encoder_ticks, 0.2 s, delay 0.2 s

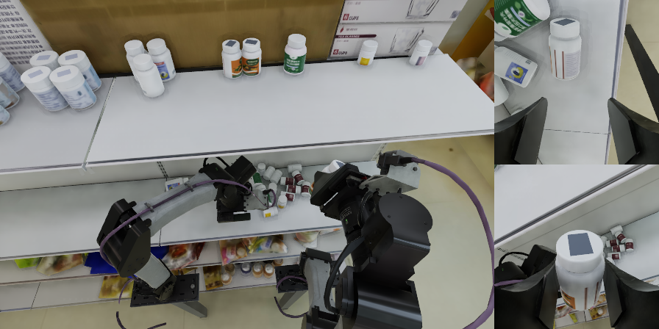R joints -19 42 113 -82 -12 22, 87 -208 481, 98 -10 -19, -17 -90 -40, 46. L joints -49 91 70 -57 2 46, 211 14 121, 11 -18 -98, -99 8 -13, 68. Camera -162 -29 911, 57 -4 -82, -8 -100 -1
1832,2530,3330,1118,1906,2294,46,1487,3081,2846,1397,2073,2567,68

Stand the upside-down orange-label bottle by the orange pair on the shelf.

1980,2621,3502,1201,1973,2283,2,1501,3194,2895,1415,2077,2606,69
